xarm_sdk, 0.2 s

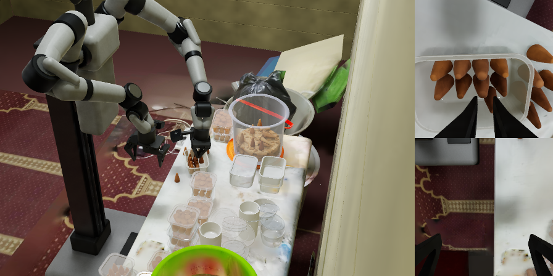R 267 -215 167, -4 -1 -100, 100 -1 -4, 89. L 371 5 50, -12 3 -99, -40 91 8, 16. Camera 846 -1446 1274, -23 76 -60, 96 29 0
right.set_servo_cartesian([267.0, -214.9, 167.2, -177.8, 0.3, 89.6])
right.set_gripper_position(842)
left.set_servo_cartesian([370.7, 5.4, 49.9, 175.7, -5.9, -155.9])
left.set_gripper_position(149)

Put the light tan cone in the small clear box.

right.set_servo_cartesian([267.1, -214.8, 167.4, -177.8, 0.3, 89.6])
left.set_servo_cartesian([379.9, 17.5, 104.0, 173.8, -3.9, -146.5])
left.set_gripper_position(147)
